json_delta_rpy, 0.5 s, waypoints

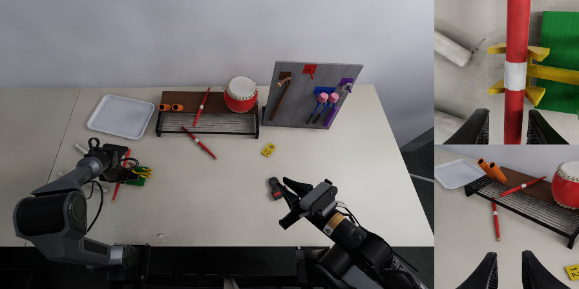R 178 -160 267, 73 59 -35, 63 -77 0, 17. L 262 389 47, 3 21 -98, -9 -97 -22, 25. Camera 0 0 850, 45 3 -89, 2 -100 -2

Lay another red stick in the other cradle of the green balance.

{"right": {"position": {"x": 0.0, "y": 0.1, "z": -0.1}, "rotation": {"roll": 0.0, "pitch": -0.1, "yaw": -0.1}}, "left": {"position": {"x": -7.4, "y": -34.6, "z": 60.2}, "rotation": {"roll": -1.0, "pitch": -1.3, "yaw": 5.0}, "grip": 0.41}}
